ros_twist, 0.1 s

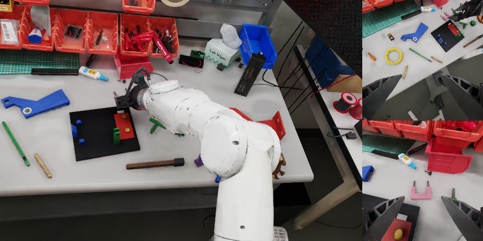R 671 14 41, 61 36 -71, 50 -86 -1, 79. L 382 382 251, 25 -22 -94, -35 -93 12, 82. Camera -15 -8 858, 60 -15 -79, 0 -98 18

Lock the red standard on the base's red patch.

right_twist: {linear: {x: 0.008, y: 0.021, z: -0.018}, angular: {x: 0.00, y: 0.00, z: 0.00}}
right_gripper: {position: 0.078}
left_twist: {linear: {x: 0.000, y: 0.000, z: 0.000}, angular: {x: 0.00, y: 0.00, z: 0.00}}
left_gripper: {position: 0.082}
